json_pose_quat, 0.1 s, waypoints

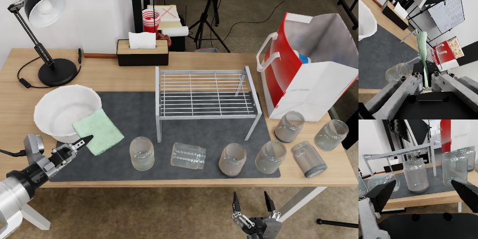R 440 -246 79, 100 5 4, 6 -98 -20, 101. L 515 195 276, 77 -56 -30, -8 -56 83, 7. Camera 153 14 857, 58 -6 -81, -5 -100 4
{"right": {"position": [0.440, -0.246, 0.079], "rotation": [0.093, -0.690, 0.052, -0.716], "gripper": 0.101}, "left": {"position": [0.515, 0.195, 0.276], "rotation": [0.439, 0.788, 0.168, 0.398], "gripper": 0.007}}

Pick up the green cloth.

{"left": {"position": [0.501, 0.115, 0.296], "rotation": [0.466, 0.788, 0.144, 0.376], "gripper": 0.000}}
